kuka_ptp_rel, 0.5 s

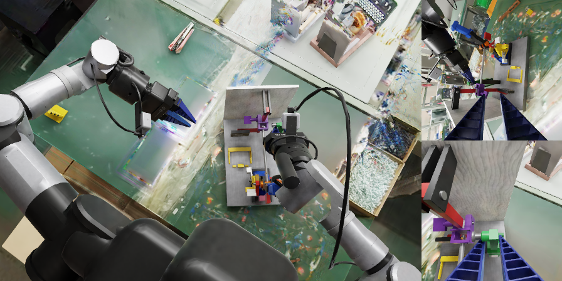R joints -63 -41 64 -102 -30 53 -39, 498 19 175, 63 43 -65, 56 -83 -1, 23. L joints -28 85 -38 -86 154 67 -100, 346 235 254, 5 -88 -48, -44 41 -80, 25. Camera 118 25 1130, 24 15 -96, 53 -85 0

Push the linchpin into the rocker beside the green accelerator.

R: PTP_REL {A1 0.42, A2 -2.72, A3 -0.83, A4 -5.28, A5 -0.32, A6 2.49, A7 1.14}
R: GRIP(24.2)
L: GRIP(26.2)
